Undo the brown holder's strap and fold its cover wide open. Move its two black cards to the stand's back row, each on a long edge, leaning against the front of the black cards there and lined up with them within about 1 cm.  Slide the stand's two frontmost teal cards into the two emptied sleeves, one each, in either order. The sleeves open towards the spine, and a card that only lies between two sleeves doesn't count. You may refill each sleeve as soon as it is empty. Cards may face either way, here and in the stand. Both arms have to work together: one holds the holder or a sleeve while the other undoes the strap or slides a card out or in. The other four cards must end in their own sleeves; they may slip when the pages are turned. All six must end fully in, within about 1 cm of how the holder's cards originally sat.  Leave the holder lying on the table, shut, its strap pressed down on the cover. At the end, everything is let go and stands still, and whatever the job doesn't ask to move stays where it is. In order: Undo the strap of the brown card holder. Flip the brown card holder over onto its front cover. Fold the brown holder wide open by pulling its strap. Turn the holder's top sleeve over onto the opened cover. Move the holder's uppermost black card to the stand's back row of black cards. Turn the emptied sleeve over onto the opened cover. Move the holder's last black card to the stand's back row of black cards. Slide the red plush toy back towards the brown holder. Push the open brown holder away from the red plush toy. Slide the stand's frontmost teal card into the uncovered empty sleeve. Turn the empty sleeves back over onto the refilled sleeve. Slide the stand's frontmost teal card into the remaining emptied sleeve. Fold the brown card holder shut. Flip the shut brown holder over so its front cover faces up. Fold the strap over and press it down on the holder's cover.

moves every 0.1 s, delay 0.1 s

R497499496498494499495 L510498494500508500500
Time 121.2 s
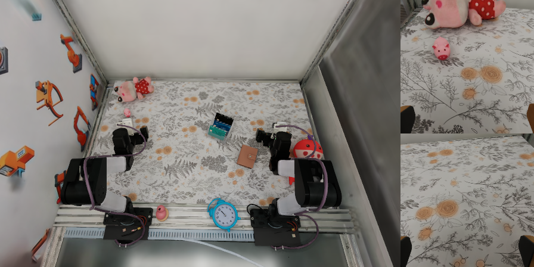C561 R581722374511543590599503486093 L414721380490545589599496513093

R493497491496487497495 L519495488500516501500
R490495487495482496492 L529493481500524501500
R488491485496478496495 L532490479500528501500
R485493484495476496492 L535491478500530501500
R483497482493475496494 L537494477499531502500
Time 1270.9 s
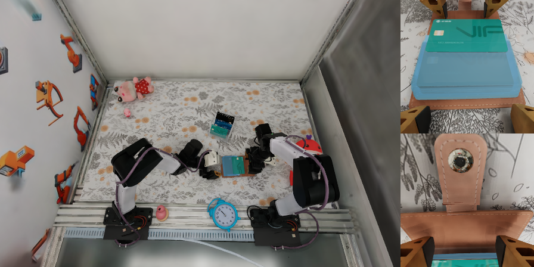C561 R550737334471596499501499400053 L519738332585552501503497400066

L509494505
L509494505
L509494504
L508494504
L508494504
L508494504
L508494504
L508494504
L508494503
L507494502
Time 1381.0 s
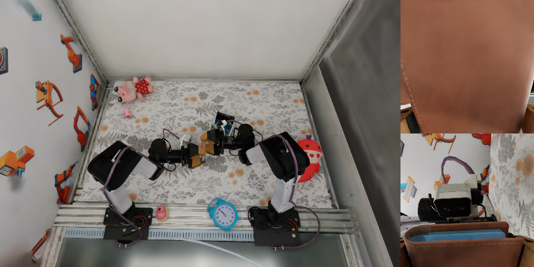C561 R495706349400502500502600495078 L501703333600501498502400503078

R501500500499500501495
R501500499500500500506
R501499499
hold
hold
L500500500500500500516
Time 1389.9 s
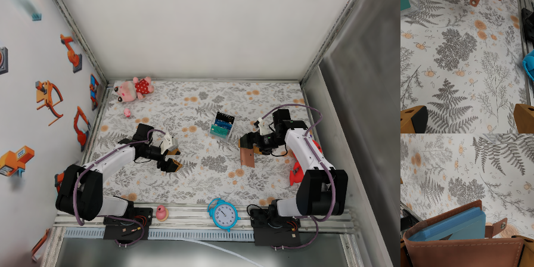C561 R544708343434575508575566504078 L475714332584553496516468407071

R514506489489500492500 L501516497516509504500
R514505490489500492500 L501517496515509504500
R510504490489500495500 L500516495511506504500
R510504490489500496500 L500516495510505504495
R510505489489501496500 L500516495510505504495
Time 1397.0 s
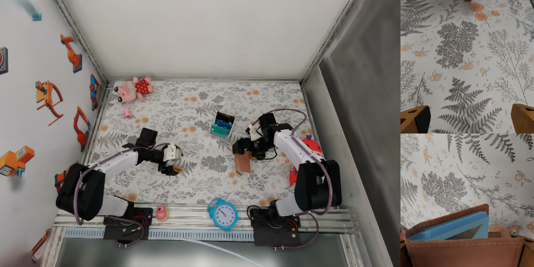C561 R539720340444583501583556498078 L476721331581558499500498400067

R511517496499500491500
R511517496499500491500
R510517496499500491500
R511517496499500491500
R511517497499500491500
R511517497499500491500
R511517497499500491500
R511517497499500491500
R511517497499500491500
R512516496499501492500
R512516496499501492500
R512515496499501491500
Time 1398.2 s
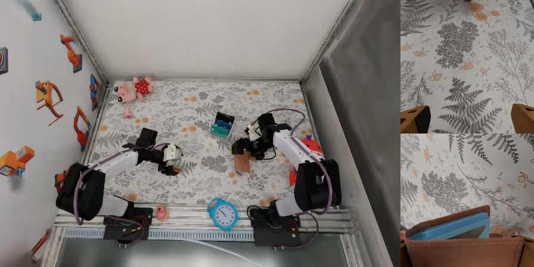C561 R538720341443582501582557499078 L476721331581558499500498400066

R513515497499501491500
R513514497499501491500
R513514497499501491500
R513514497499501491500
R513514497499501491500
R513514497499501491500
R513514496499500491500
R513514496499500491500
R513514496499500491500
R513514496499500491500
R506512496498500491500
R499510496498500491500
R493511496498501491500
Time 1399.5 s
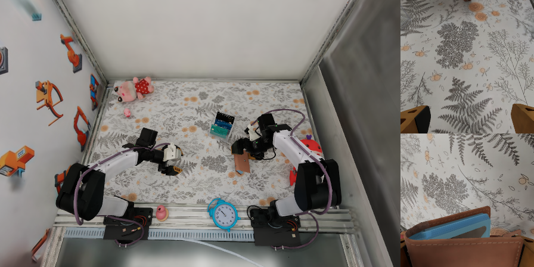C561 R537721341444583501583556499078 L476721331581558499500498400066

R489511497498502492500
R486510498499503494500
R480507501500502498500
R477505503501502499500
R476506505502502500500
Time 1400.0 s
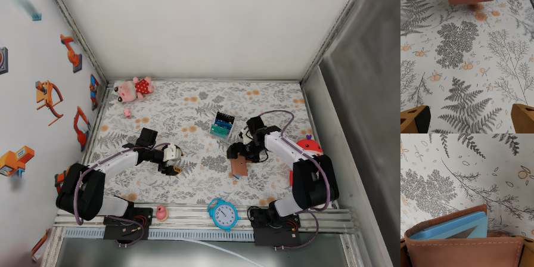C561 R535728338457590497590543498078 L476721331581558499500498400066

R477507505502502495500
R479507505502502492500
R484503505502503493500
R488501508502504492500
R490499509503504491500
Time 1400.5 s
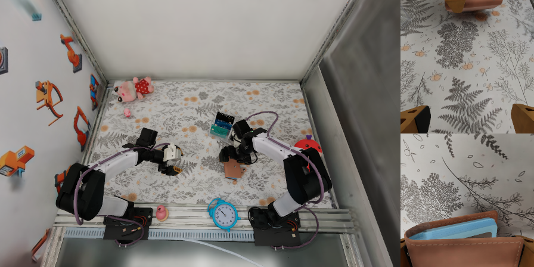C561 R530733338468595497595532499078 L476721331581558499500498400066

R488498509503503491500
R489496507502502494500
R490495507502503495500
R490496506502502495500
R489497504501502494500
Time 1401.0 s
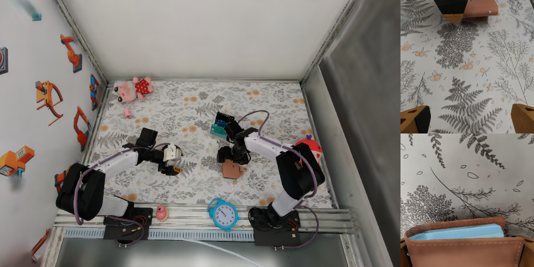C561 R529737339481598498598519499078 L476721331581558499500498400066

R490496503501502495500
R491494503
R492491503
R492490503
R491490502500501503500
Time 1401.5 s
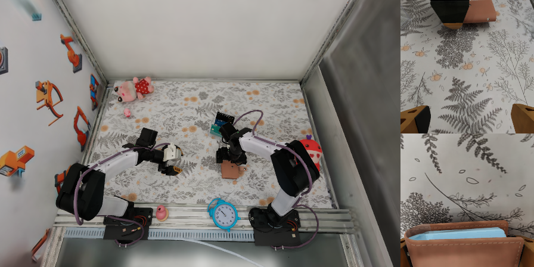C561 R528738339488599499599512499078 L476721331581558499500498400066

R490490502500501503500
R490490502500501503500
R490490502500501503500
R490490502500501503500
R490490502500501503500
R491491501500501503500
R494494499499500503500
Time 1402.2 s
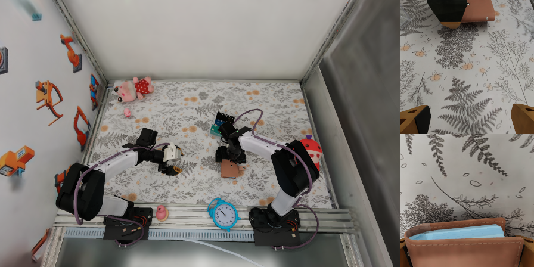C561 R527737340488599500599512498078 L476721331581558499500498400066

R496497498
R497497498
R497498498
R497497498
R497498498
R497498498
R497498498
R497498498
R497498498
R497498499
R497498499
R498498499
R497498499
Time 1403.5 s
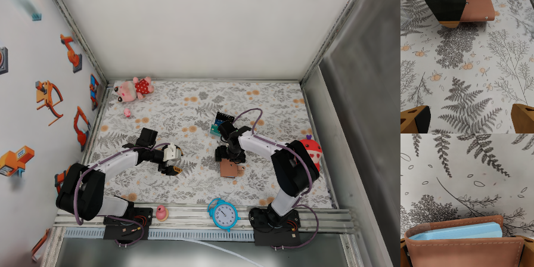C561 R527736340488599500599512498078 L476721331581558499500498400066

R497498499
R497499499
R498499499
R498499499
R497499499
R497499499
R497499499
R498499499
R497499499
R498499499
R498499499
R498501499500500499500
R498504499500500496500
R498506499500500493500
R500508500500500490500
